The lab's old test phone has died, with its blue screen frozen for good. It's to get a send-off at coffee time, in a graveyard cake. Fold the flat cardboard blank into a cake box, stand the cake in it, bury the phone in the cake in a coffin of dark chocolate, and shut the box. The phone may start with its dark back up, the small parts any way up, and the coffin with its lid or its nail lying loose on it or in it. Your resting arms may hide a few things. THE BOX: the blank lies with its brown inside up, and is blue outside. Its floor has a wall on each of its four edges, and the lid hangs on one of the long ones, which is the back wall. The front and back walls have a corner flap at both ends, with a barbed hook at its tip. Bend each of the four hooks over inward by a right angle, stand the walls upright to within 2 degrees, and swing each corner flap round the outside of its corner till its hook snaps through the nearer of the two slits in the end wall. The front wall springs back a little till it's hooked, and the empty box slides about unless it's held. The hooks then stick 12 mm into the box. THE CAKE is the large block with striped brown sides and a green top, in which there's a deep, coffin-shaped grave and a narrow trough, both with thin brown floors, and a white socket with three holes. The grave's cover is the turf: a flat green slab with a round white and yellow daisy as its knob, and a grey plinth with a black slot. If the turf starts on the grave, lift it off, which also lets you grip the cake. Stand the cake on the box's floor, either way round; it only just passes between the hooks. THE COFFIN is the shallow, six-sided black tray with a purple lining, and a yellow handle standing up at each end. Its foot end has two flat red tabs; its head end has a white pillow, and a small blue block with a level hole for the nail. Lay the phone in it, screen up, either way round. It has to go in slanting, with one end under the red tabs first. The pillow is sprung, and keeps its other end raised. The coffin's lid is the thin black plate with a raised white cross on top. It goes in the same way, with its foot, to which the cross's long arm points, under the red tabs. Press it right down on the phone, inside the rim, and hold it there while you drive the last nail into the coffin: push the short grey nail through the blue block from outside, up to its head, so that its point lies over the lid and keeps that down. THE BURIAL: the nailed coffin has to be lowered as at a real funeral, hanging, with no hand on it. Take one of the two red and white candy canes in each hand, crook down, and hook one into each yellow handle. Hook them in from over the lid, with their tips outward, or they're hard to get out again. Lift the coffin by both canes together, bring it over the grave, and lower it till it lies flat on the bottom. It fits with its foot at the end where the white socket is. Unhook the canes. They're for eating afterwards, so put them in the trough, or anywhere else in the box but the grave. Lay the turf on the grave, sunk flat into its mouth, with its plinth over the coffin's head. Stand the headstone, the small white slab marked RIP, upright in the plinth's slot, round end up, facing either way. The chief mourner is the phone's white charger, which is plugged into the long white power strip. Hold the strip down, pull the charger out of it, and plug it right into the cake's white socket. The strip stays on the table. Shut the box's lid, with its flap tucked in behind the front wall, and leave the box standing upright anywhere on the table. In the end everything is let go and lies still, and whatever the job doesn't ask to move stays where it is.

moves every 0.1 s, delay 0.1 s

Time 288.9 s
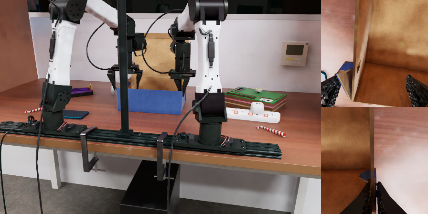C518 R520575511502600499598498482005 L465573525500600501600500496065

L492500499500504501467
L493500497499505499485
L493500495499506499493
R498499500 L493500493499506498500
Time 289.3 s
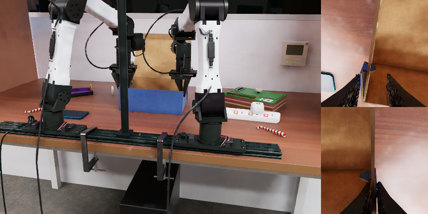C518 R521575511503600499598497481005 L462573526496600502599504491033

R498500500 L491500493499506498500
R498500500 L489499494499505498500
R498499500 L488498494500505499500
R498499500 L489497496501503499500
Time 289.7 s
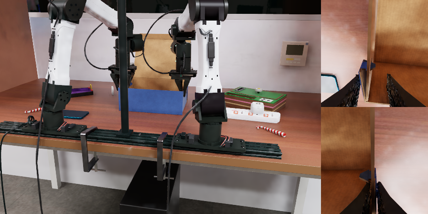C518 R521575511503600499598497481005 L461574524497600500599503483033

R498500500 L490497497
R498500500 L491497499
R498499500 L491497499
R498499500 L491497499
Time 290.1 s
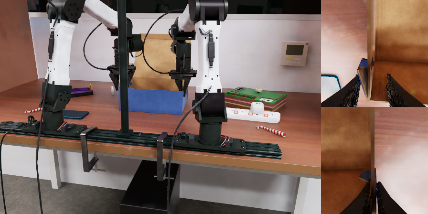C518 R521575511503600499598497481005 L461574523497600500598503481033

R498499500 L491497499
R498499500 L492497500
R498500500 L492497500
R498500500 L494497500
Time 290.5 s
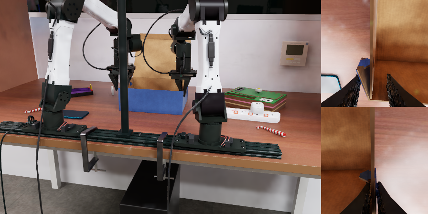C518 R521575511503600499598497481005 L460574523498600500598502481033

R498499500 L494498500
R498499500 L494498500
R498500500 L494498500
R498499500 L494498500
R498499500 L494498500
R498500500 L496498500
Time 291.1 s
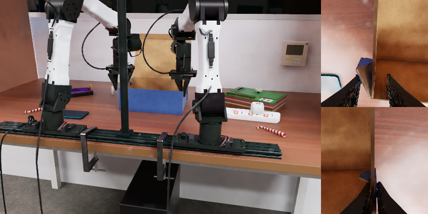C518 R521575511503600499598497481005 L460573523498600500598502481033

R498500500 L498499500
R498500500
R498499500
R498500500
R498500500 L499500500500500500495
R498500500 L499500500500500500495
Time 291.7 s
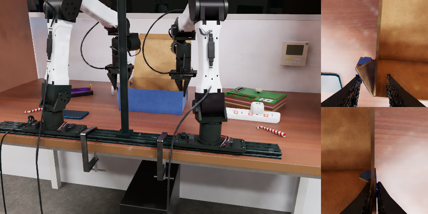C518 R521575511503600499598497481005 L459573523498600501598502482031

R498499500 L500500500500500500494
R498500500 L501500500500501500494
R498499500 L501500500500501500494
R498500500 L502500500500501500494
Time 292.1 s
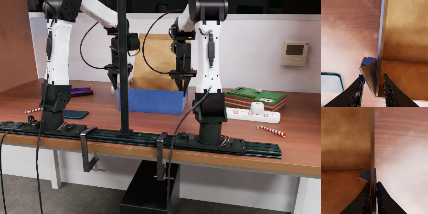C518 R521575511503600499598497481005 L458573523498600501598502482024

R498500500 L502500499500501500494
R498500500 L502500499499501500494
R498499500 L503500499499501499494
R498499500 L503500499499501499494
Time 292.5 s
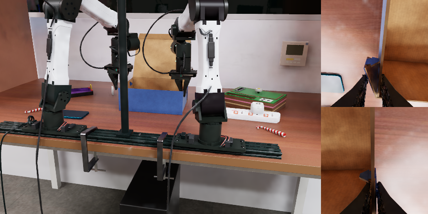C518 R521575511503600499598497481005 L458573524498600501598503482014

R498500500 L503500499499501500495
R498500500 L502500499500500500495
R498500500 L501500500500500500495
R498499500 L500500500500500501495
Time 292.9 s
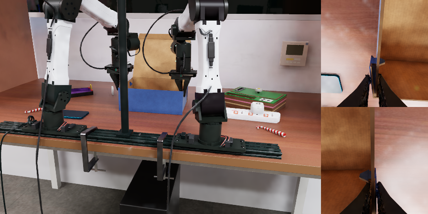C518 R521575511503600499598497481005 L459573523500600500598500482006

R498499500 L498500500500500502495
R498500500 L498500500500499502495
R498500500
R498499500 L499500500500499502507
R498499500
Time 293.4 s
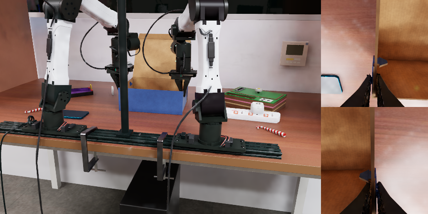C518 R521575511503600499598497481005 L459573523500600500598500480005

R498499500
R498500500
R498500500
R498500500
R498499500 L499500501
R498500500 L499500502
R498499500 L498500502
R498500500 L498500502
R498499500 L499500502
R498499500 L499500502
R498500500 L499500502
R498500500500499501520 L498500502501498501519
R498499500500499501520 L498500502501498501519
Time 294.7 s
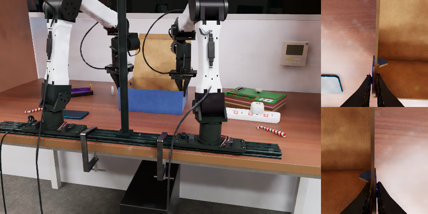C518 R522576510503600498598497481014 L459573524499600501598501481013

R497496503502499501511 L500500501500499501511
R496489507504499502500
R496488507505499502500
R496488508505499502500
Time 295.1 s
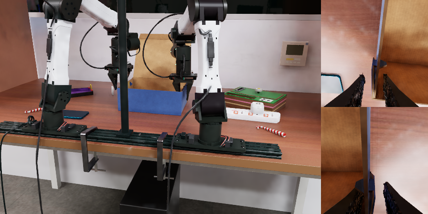C518 R522578509503600495598496481024 L458573524498600502599502483024

R496488508505499502500 L502500500
R496488508505499502500 L502500500
R496488508505499502500 L502500501
R496488508505499502500 L503500500
R496488508505499502500 L503500500
R496488508505499502500 L503500500
R496489508505499502500 L502500501
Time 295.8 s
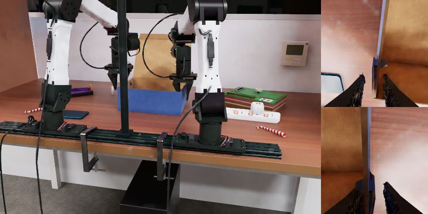C518 R522578509503600495598496482024 L458573524498600502599503483024

R497489508504499501500 L502500501
R498491507504500501500 L503500501
R498493505503500501500 L503500501
R499494503 L503500501
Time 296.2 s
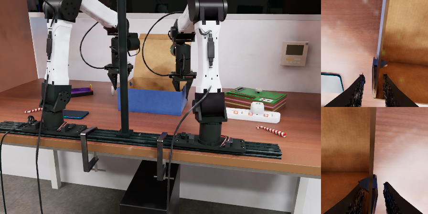C518 R521577510503600497598496482024 L458573524498600502599503483024

R499494503 L502500500
R499494504 L503500500
R499494503 L503500500
R499494503 L502500501
R499494504 L502500501
R499494503 L502500501
R499494503 L503500500
R499494504 L503500500
R499494504 L503501500
R499494503 L502501500
R499483503502500501536 L502489500
R499472503502500501536 L503477500
R499462506504501501517 L503470503503504496500
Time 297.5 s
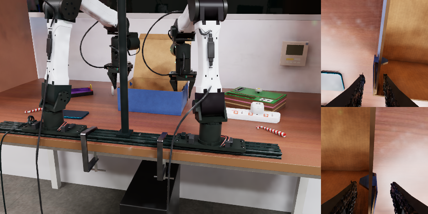C518 R521574509503600495598496483059 L458570523496600500598504483024

R499459507505501501500 L503468505506507493500
R511464510505503500500 L500473503508511491500
R524470514505505500500 L500476504510514489500
R531476514505506500500 L498482503510515490500
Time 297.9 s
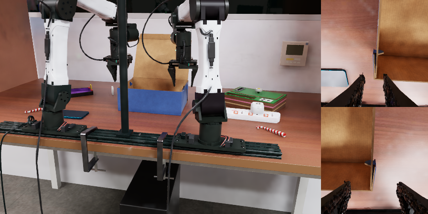C518 R522564511503600498598497482060 L458563524501600505597500478024

R539481515505507499500 L497490500508516491500
R541484515505507498500 L496496497507516492500
R544486515505507498500 L496496497507516491500
R532491511504505498500 L497497496504513494500
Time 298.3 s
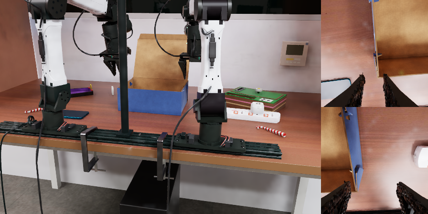C518 R535558516502600504596499473060 L457558526513598516593494464024

R533494510503505497500 L498496496505513494500
R536495511502506497500 L499497498506514493500
R545495514503508497500 L497495498507515491500
R548499515502508497500 L497493498508516490500
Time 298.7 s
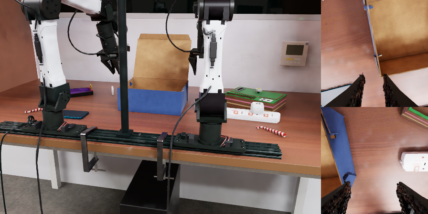C518 R545554519504600508594499466060 L456556527521596521589491455024

R548503514501507497500 L498493497508517490500
R548503516502507497500 L499494496508518491500
R534503512501505497500 L501497495506514493500
R534504512501505497500 L502497495506514493500
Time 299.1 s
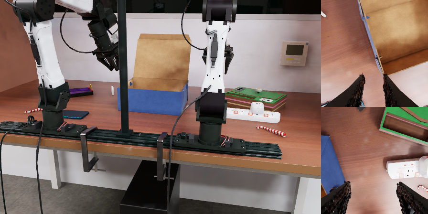C518 R557554522506599510591498460060 L454553528530592526582488445024

R538505514502506498500 L501496496507515492500
R547506516502508498500 L500495498508516491500
R550508515502509498500 L500493497509517490500
R548509516502508498500 L501493497509518490500
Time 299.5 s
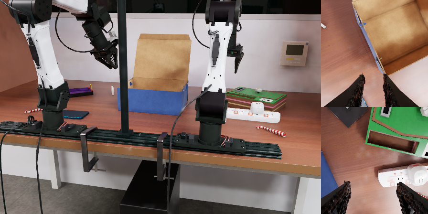C518 R570554527509599513588498453060 L453551529540587529574487434024

R547509515503508498500 L502493496510519490500
R548510515503508498500 L503492496510519489500
R548512515503508498500 L503492495510519489500
R548514515502508498500 L503491496511519489500
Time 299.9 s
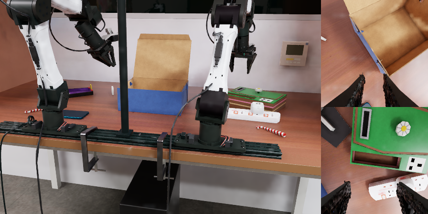C518 R583555531512598517584499446060 L452549530550582530565487425024

R544517513502508499500 L504492496511519489500
R539517512502507499500 L504492495510517490500
R534517509501506499500 L505493495509516491500
R529515508501505500500 L505494495508514492500
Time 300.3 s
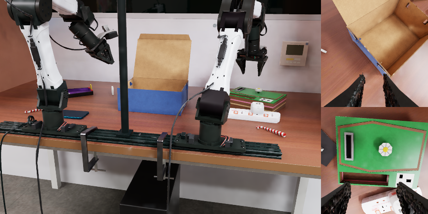C518 R595558535515597519580499440060 L451546530560575529554489417024

R525514507501505500500 L505496495507512492500
R520512505501504500500 L504498495505509494500
R514510503500503500500 L503497496506512492500
R510508502 L501495497508514490500
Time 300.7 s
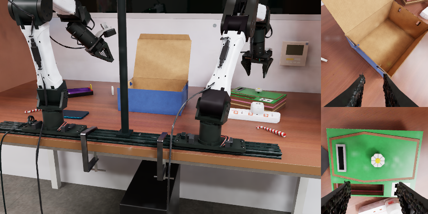C518 R601560537517597520578499438060 L451544530566569528546493411024

R508508501 L501495497509515490500
R508509500 L503494497509516489500
R507510500 L504492497510517489500
R507510500 L503489498511517488500
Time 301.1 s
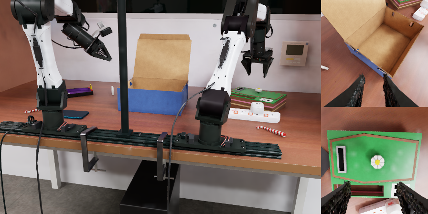C518 R601560537517596520578499437060 L450543530573563525537495407024

R507510500 L504487500510514490500
R507510500 L504487502510510492500
R508510500 L505489501508507494500
R507510500 L504492501505505495500
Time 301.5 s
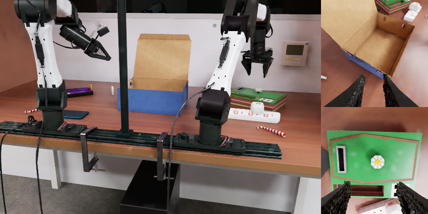C518 R601560537517596520578499437060 L450542530579558520527498404024

R507510500 L503493501503503495500
R507510500 L502494501503503496500
R507510500 L502494501502502496500
R507510500 L502494501502502496500
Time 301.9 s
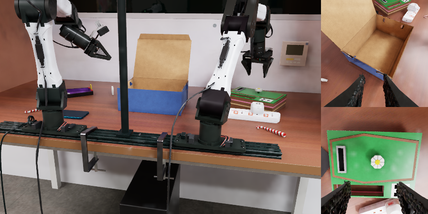C518 R601560537517596520578499437060 L450541530580557520525499403024

R507510500 L502494502502502496500
R507508500 L502494502502502496500
R505504500 L502495501502502496500
R504501501 L502495501502502496500
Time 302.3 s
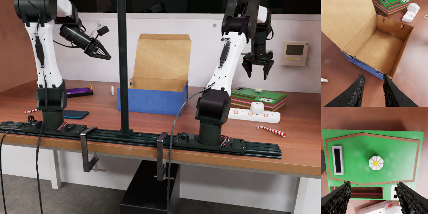C518 R602562537516597519578499437060 L450541530580557520525500403024

R504500501 L502495501502502496500
R503501501 L502495501502502496500
R503501500 L502495501502502496500
R503501500 L502495501502502496500
R503501500 L502496501502502497500
R503501500 L501497501
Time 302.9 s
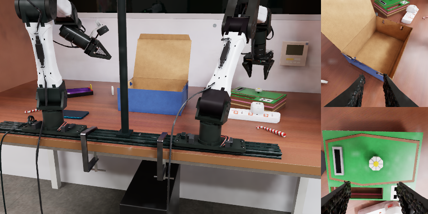C518 R602562537517597519578499437060 L450541530581555520524500403024

R503502500 L501498501
R503502500
R503502500
R503501500
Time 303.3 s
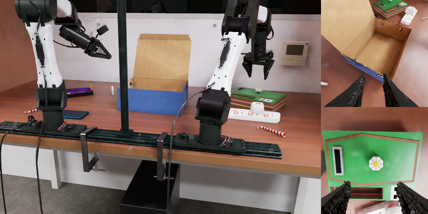C518 R602562537517597519578499437060 L450540530582554519523500403024

R505511502
R507520504
R507528503
R503533499497502503500
R500530496496501503500
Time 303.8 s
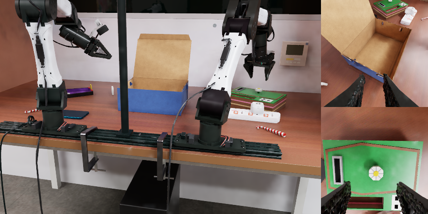C518 R605564541519595523577500437060 L450540530582554519523500403024

R499526496496501503500
R499523496497501502500
R500522496497501502500
R498520494496501503500
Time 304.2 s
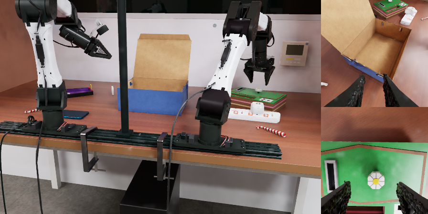C518 R606570542519596522577500436060 L450540530582554519523500403024

R499520494496501503500
R499520495497501502500
R500520496498501502500
R499520495497501503500
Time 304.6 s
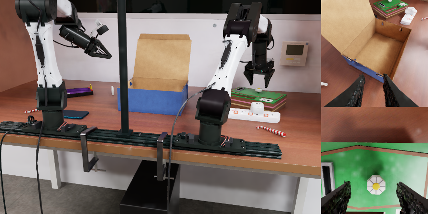C518 R606572542519596522577500436060 L450540530582554519523500403024

R498518493496501503500
R498515494497501503500
R498512494497501502500
R498511494497501502500
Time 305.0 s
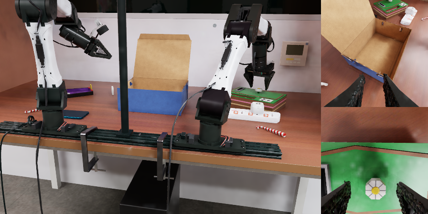C518 R606574542518596521577499436060 L450540530582554519523500403024

R498511494497501502500
R497511494498501502500
R497511494498501502500
R497511494497501502500
R497509494497501502500
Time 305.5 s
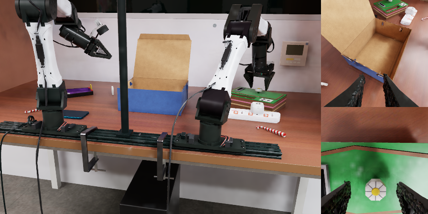C518 R606574542518596521577499436060 L450540530582554519523500403024

R498508494498501502500
R498508494498501502500
R497508494498501502500
R497508494498501502500
R497508494498501502500
R498508494498501502500
R498508494498501502500
R498506495
R498506496
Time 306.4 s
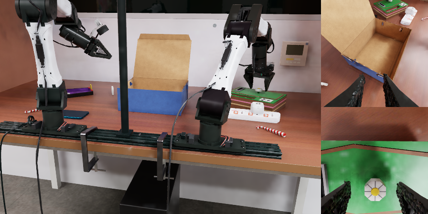C518 R606575541518596521577499436060 L450540530582554520523500403024

R498506496
R498505496
R498505496
R498505496
R498505496
R498505496
R499504497
R500502498
hold
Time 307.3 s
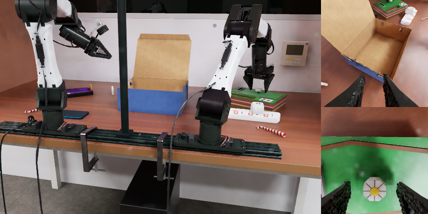C518 R606577541517597519577499436060 L450540530582554520523500403024

hold
hold
R500500500500500500460
R500499500500500500460
R500499500500500500461
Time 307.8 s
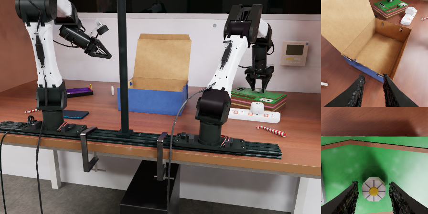C518 R606577540517597519577499436034 L450540530582554520523500403024

R500499500500500500473
R500499500500500500474
R500499500500500500474
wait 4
R500488500
R499476499
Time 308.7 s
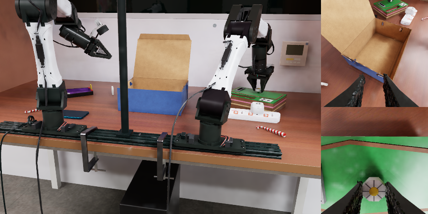C518 R606577540517597519577499436028 L450540530582554520523500403024

R496462494501498499490
R493452492503497498490
R487445484504494497490
R483434480507492495490
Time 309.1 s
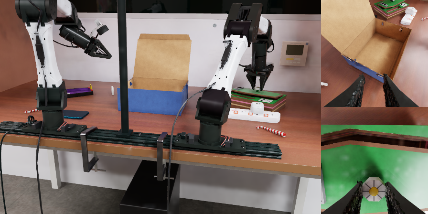C518 R602571535513598513577498436028 L450540530582554520523500403024

R478439475507491496490
R475454471505490497490
R477471476503490499490
R476480474502490499490
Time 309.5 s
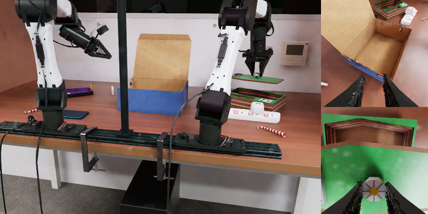C518 R597557527515597518580498440028 L450540530582554520523500403024

R474482472502489499490
R476481475503490499490
R475480476504489498490
R473485473504489498490
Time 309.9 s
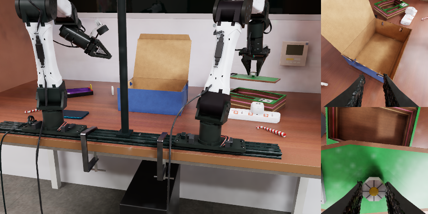C518 R589554516513598518585498447028 L450540530582554520523500403024

R475489475503489499490
R474491476504489499490
R473495474504488499490
R474497476503489499490
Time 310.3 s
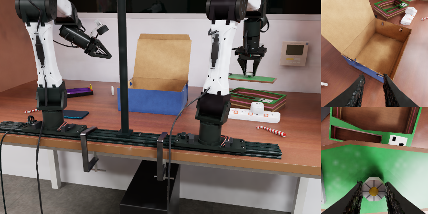C518 R583553507512598519588498452028 L450540530582554520523500403024

R474499476504488499490
R474503475504488499490
R475505477503489499490
R475506478503489499490
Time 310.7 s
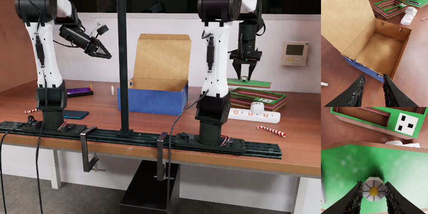C518 R575555497510597520591499459028 L450540530582554520523500403024

R475510477503489499490
R476511479502490500490
R477513480503489499490
R476517479503489499490
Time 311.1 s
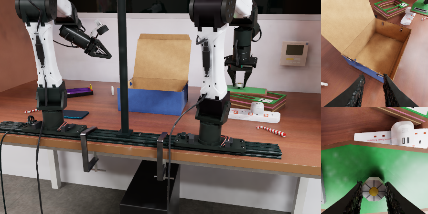C518 R569560488509597521593499464028 L450540530582554520523500403024

R477516480502489500490
R478518482503490500490
R479523484503490500490
R480522485502490500490
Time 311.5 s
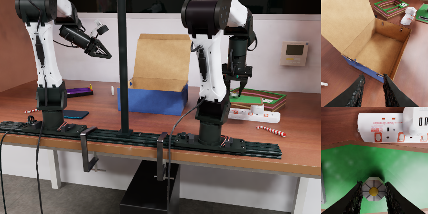C518 R563567480508597522595499470028 L450540530582554520523500403024

R481525486502491500490
R482527487503491500490
R483524487502492500490
R486522491502492500490
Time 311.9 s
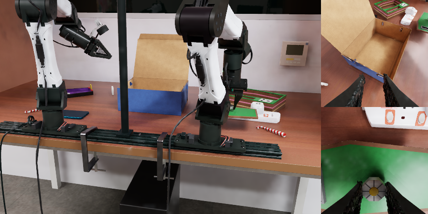C518 R557576474507597522597499475028 L450540530582554520523500403024

R489519495502493500490
R489518495502493500490
R491512497502494500490
R493509500502495500490
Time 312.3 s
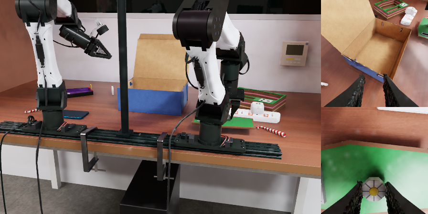C518 R555584470507597522598498478028 L450540530582554520523500403024

R495509503502495500490
R495510502502495501490
R495511501501495501490
R495510501501496501490
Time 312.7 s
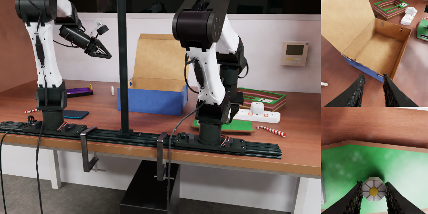C518 R555586471507597524598498479028 L450540530582554520523500403024

R495509501501496501490
R495509501500496501490
R495508501500496501490
R495506501501496501490
